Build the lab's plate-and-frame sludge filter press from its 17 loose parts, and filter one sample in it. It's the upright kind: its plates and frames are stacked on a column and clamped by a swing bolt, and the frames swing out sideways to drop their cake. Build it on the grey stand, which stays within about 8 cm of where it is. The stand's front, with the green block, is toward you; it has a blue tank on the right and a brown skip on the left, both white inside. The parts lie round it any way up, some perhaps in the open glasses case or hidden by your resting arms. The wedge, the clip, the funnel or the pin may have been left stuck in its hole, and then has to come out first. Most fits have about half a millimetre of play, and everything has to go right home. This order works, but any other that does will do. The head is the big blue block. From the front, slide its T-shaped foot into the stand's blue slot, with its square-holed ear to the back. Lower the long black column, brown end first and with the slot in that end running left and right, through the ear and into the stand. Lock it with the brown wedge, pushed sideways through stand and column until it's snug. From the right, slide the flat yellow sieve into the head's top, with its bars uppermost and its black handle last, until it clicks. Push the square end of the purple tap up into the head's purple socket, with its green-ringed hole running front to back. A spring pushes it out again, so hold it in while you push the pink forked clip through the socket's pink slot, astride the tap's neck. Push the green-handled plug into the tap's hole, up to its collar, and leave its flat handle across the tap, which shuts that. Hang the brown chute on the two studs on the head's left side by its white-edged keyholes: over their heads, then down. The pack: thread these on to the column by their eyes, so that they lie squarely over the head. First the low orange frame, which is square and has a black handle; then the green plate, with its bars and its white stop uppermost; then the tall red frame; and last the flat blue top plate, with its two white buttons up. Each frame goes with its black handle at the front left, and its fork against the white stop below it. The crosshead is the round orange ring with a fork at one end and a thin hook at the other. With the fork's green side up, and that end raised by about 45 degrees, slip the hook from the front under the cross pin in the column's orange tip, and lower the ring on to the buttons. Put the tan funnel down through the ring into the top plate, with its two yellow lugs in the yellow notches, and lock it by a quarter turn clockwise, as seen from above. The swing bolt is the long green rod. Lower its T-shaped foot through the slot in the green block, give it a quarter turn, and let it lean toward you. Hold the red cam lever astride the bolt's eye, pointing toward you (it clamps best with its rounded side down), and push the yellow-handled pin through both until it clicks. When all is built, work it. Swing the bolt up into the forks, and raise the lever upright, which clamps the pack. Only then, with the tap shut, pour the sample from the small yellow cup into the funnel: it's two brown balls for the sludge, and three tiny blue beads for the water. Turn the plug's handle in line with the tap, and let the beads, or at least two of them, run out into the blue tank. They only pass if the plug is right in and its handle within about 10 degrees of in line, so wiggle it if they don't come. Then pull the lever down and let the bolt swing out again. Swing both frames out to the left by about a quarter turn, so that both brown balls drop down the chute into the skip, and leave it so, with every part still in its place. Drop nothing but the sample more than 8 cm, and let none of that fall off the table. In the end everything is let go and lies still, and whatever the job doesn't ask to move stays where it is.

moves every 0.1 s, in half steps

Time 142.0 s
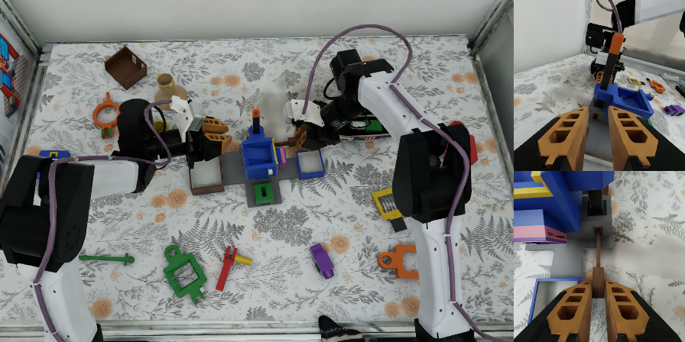C565 R521706362438578488487505599013 L484687357594519529533480408022

R483482497505498494490 L481468484490472517500
R483482497505498494490 L482470486490470520500
R483482497505498494490 L481478487487468519500
R482482498505498494490 L482484486485468520500
R482482498505498494490 L487486482482468520500
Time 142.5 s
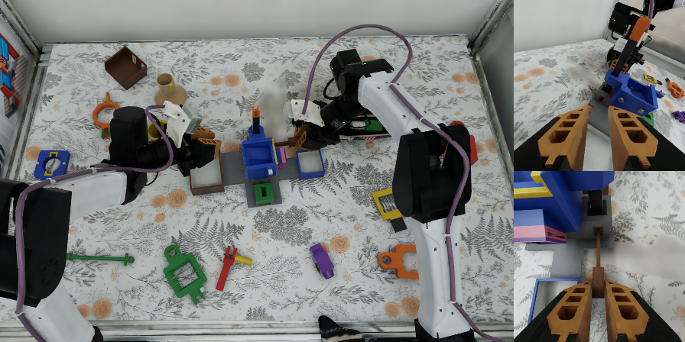C565 R521706362438578488487505599013 L477690355580538545557474422022

R482482498507498495490 L488484484481466518500
R482482498507498495490 L488482484481466518500
R482482498507498495490 L484482484481464518500
R482482496504498495490 L484482484480464517500
R483484497504498495490 L484484484480464517500
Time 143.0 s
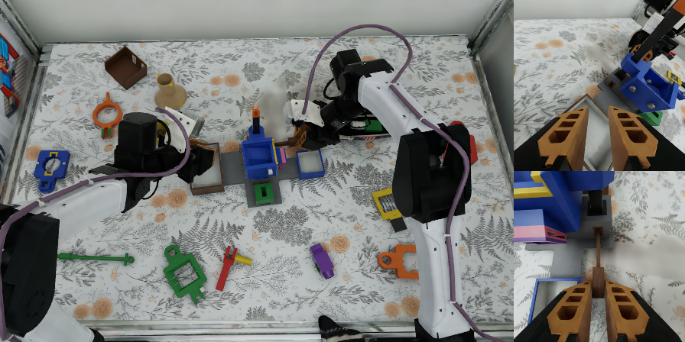C565 R521706362438578488487505599013 L473694352560560553577473442022

R482482496504498495490 L484484484480464517500
R482482498507498495490 L483480487480462517500
R482482498507498495490 L485470493482462516500
R482484498507498495490 L487460502486462515500
R482484496504498495490 L487456507488462514500
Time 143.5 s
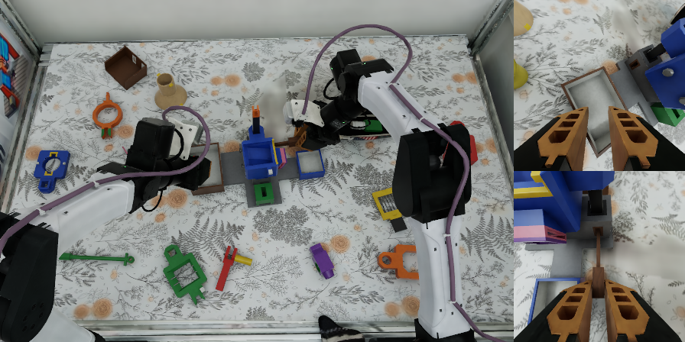C565 R521706362438578488487505599013 L467701346536579549592479467022

R482482496504498495490 L488458504488460514500
R482482496504498495490 L488464501488462514500
R483482497505498494490 L489472498487464512500
R482482498507498495490 L490478497487466512500
R482482498507498495490 L492488496485468510500
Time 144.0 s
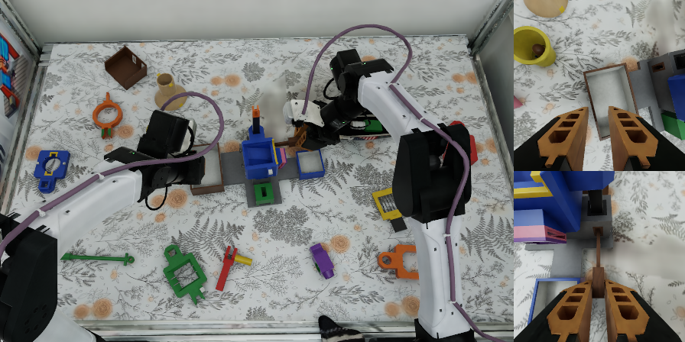C565 R521706362438578488487505599013 L462700345514589544599489491022

R482482498507498495490 L495492496485470510500
R483482497504498495490 L498492497487474509500
R482482496504498495490 L504486502493480505500
R483482497504498495490 L506484501495482503500
R482482498507498495490 L506484501493482505500
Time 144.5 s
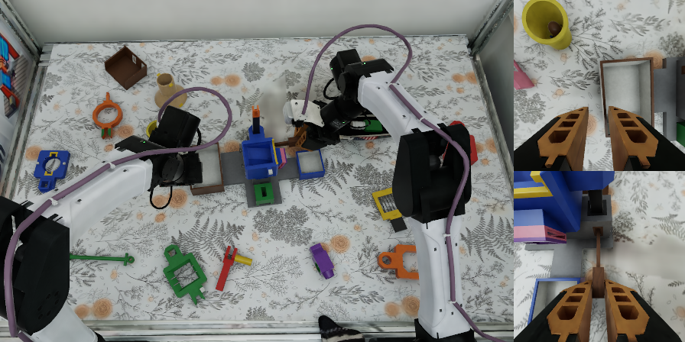C565 R521706362438578488487505599013 L459702343501593536600497505022

R482482498507498495490 L507486503493482505500
R482482498507498495490 L507486503493482505500
R483482497504498495490 L511486502497488502500
R483484497504498495490 L512484503500492500500
R483482497504498495490 L515484504
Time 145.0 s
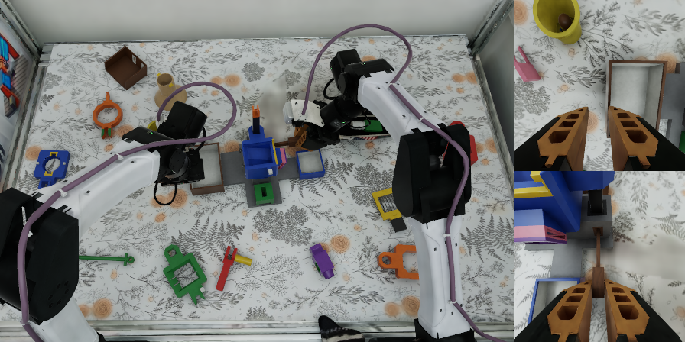C565 R521706362438578488487505599013 L458703342493595531599502515022

R482482498507498495490 L516484506
R482482498507498495490 L516484506
R482482498505498497490 L519482509505502497500
R482484496504498495490 L519484509505502497500
R482482496504498495490 L513486508505500497500
